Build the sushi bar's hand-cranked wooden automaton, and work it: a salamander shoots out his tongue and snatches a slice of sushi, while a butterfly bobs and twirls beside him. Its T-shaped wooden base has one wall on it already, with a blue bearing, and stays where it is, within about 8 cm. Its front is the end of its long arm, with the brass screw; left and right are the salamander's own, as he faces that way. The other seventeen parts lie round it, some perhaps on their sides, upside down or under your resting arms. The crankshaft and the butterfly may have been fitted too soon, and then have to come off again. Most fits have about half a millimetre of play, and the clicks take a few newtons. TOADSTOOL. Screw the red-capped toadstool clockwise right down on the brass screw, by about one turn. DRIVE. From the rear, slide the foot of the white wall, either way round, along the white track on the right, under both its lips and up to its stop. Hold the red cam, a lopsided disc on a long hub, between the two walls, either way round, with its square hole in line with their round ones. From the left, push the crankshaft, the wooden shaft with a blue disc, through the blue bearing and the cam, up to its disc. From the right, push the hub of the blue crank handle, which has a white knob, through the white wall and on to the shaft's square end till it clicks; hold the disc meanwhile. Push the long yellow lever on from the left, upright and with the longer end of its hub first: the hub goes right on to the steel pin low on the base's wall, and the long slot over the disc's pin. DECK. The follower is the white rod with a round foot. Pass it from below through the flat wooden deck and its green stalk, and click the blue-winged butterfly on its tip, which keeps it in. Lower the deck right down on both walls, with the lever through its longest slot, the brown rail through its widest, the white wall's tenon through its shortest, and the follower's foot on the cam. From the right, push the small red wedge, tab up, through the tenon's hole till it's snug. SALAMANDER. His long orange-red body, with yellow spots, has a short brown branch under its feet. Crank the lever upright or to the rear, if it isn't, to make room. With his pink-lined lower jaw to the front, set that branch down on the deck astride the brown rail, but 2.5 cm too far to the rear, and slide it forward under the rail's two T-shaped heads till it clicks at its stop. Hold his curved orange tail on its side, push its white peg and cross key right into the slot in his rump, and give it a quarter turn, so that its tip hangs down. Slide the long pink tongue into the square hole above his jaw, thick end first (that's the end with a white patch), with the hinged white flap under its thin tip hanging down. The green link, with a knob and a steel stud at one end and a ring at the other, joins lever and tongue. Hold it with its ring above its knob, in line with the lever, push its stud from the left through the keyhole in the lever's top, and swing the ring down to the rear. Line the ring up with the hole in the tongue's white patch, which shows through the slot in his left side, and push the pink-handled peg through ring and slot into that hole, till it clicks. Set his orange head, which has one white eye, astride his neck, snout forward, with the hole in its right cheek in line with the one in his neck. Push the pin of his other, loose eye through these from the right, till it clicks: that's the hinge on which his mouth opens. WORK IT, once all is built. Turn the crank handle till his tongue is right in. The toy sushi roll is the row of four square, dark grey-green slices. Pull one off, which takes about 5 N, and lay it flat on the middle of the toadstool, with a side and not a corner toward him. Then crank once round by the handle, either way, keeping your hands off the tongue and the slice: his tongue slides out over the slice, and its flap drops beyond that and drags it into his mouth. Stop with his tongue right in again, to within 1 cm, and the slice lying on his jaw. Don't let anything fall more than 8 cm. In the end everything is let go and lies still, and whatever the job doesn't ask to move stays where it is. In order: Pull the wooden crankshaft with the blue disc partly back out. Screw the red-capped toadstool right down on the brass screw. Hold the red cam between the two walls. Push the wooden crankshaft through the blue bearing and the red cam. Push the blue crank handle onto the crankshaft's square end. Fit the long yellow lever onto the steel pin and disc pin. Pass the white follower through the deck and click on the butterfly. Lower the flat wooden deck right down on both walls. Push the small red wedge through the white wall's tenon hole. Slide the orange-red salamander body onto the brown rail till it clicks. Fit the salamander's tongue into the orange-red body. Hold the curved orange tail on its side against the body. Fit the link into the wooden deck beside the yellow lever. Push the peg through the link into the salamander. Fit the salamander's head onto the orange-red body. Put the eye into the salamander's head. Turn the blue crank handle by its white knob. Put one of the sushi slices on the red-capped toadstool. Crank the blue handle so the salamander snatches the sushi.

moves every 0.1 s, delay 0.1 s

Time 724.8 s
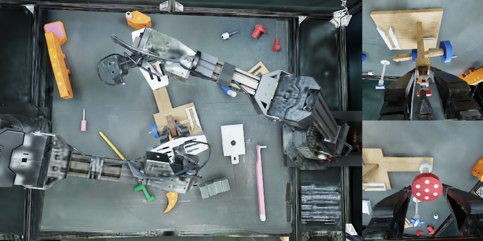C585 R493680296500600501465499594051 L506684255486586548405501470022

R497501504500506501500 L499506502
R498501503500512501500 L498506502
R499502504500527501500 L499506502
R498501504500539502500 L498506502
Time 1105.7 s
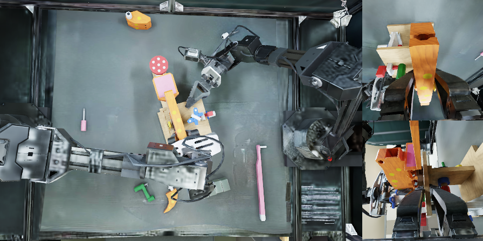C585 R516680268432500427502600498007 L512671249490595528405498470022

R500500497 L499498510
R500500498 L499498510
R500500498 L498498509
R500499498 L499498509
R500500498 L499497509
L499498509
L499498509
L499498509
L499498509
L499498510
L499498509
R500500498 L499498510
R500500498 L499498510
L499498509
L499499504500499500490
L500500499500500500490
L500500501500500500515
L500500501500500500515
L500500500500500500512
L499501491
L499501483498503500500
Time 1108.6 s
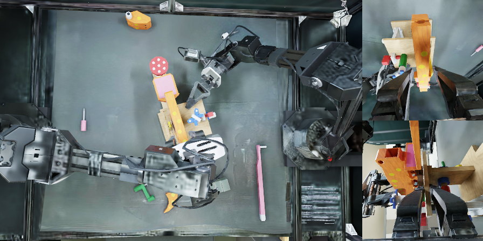C585 R516680267433501426502600499007 L512660247490596528405499470035

L503501499
L503503499
L503504499
L502503499
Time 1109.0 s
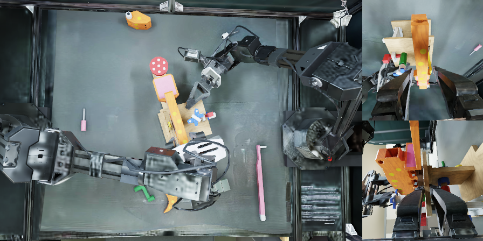C585 R516680267433501426502600499007 L513660247490596528405499470035

L502502500
hold
hold
hold
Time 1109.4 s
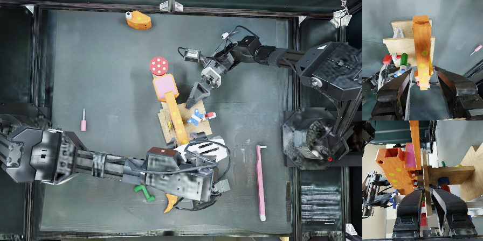C585 R516680267433501426502600499007 L513660247490596528405499470035

hold
R500501500500500500515 L503496485496502495523
R500501500500500500515 L506491471492504489523
R499500502500500500511 L503489474493504491512
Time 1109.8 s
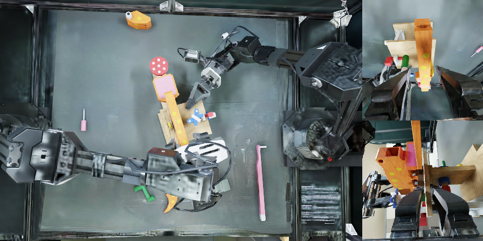C585 R516680265435500424502600498020 L515661243494597525404502472056

R500503509 L501487469491504490500
R500503510 L500491466489503489500
R500503510501503499500 L500491470490502490500
R500502508 L498496466489502492500
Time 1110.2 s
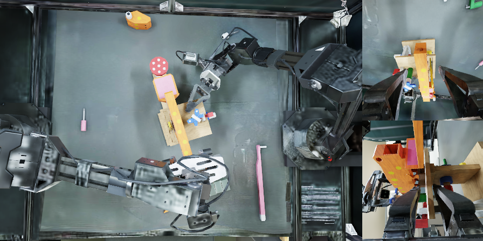C585 R516680265434500425502600498021 L516659232507599514403510476057

R500501505 L496504463488502494500
R500501502 L496505462488502493500
R502500508 L494511464489501496500
R504500516 L492518467490500498500
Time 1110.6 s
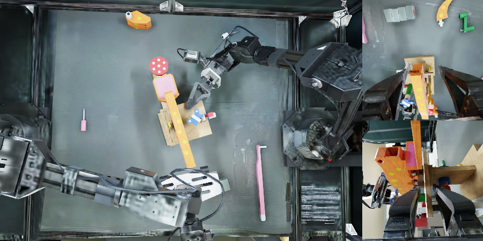C585 R516680267433501425503600499021 L516663220513599501404513477057

R505500521 L492522470490499500500
R505502522 L491525473491498501500
R505503521 L490528476493498502500
R505503520 L490529477494498503500
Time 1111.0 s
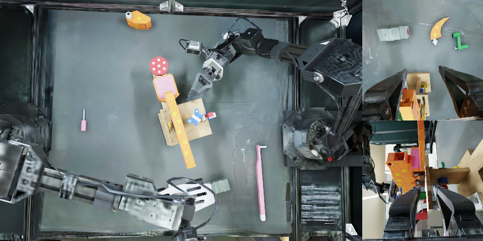C585 R517679274433501426502600500021 L513673211511599492404509475057

R512498517504501500513 L488531479494497504500
R519491513510502501513 L487536480494497505500
R523486510514502501507 L487540481495497505500
R525484502517500501500 L489543484496497504500
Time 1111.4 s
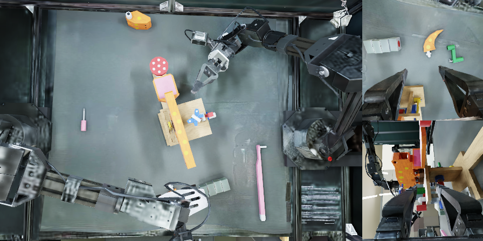C585 R523677280432507427502600508034 L510683204508599486404504472057

R527486495518498501500 L491545486497498504500
R521490493514498500500 L493535491498498503500
R520494488515496500500 L494522495499498503500
R521496481518494500500 L495510498
